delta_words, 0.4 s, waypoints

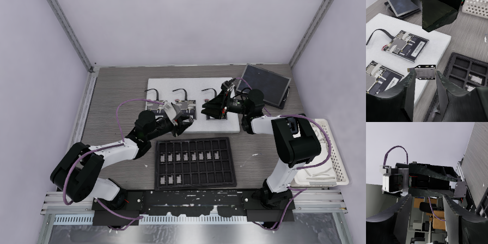R 69 737 484, -98 -5 20, -4 100 9, 41. L 4 783 456, 87 9 48, 48 2 -88, 28. Camera 963, -2 87 50, 100 2 0

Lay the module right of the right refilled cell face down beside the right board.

R left 17 up 12 near 2 tipnear 2 ccw 3 tipleft 3 close 1 L left 8 up 65 away 14 tipaway 15 cw 1 tipright 16 close 11
